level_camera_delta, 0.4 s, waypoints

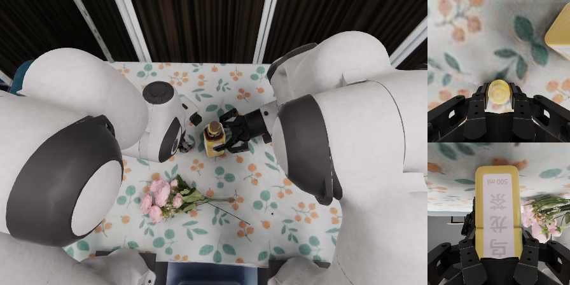R 3 764 307, -91 34 -22, 24 0 -97, 52. L -124 838 315, 0 100 0, 72 0 -70, 28. Camera 859, 0 93 36, 100 1 0

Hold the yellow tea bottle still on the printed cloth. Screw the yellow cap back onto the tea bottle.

R499500500500500499460 L500344499500499501472
